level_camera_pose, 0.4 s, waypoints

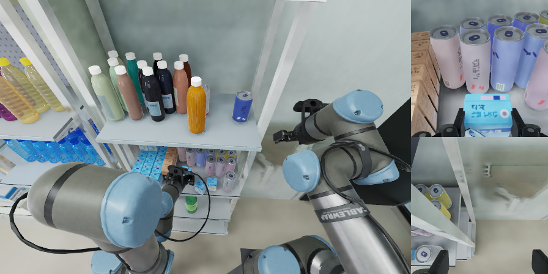R 330 479 425, 1 88 47, 100 0 -3, 88. L -85 768 457, 20 57 80, 97 0 -24, 50. Camera 892, 2 73 68, 100 -2 0
R583620356501588547600500497088 L479692364520557580597500476050

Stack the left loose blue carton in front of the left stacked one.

L467667373507540592600500492010
